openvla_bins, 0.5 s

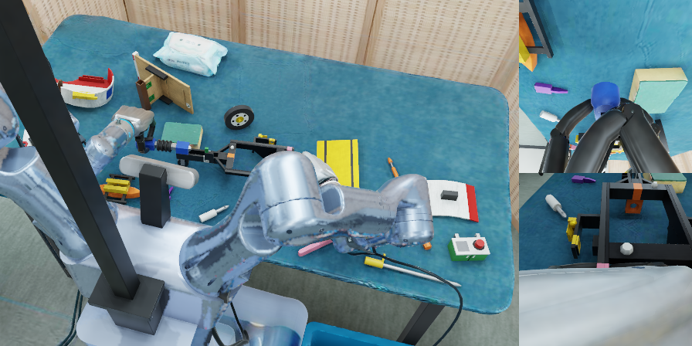R 57 17 1261, -89 21 40, 8 -80 60, 4, tips -3 101 102, -23 107 135, -25 80 84, -39 82 69, -57 80 62. L -274 -69 1276, 45 58 68, 11 -79 60, 23, tips 25 94 112, 55 113 139, 46 80 85, 53 84 62, 67 80 48. Camera 1058, 1 -59 -80

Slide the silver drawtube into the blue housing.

128 129 128 127 128 128 0 128 128 128 128 128 128 128 128 128 128 128 128 128 128 128 137 129 128 128 133 130 0 128 128 128 128 128 128 128 128 128 128 128 128 128 128 128
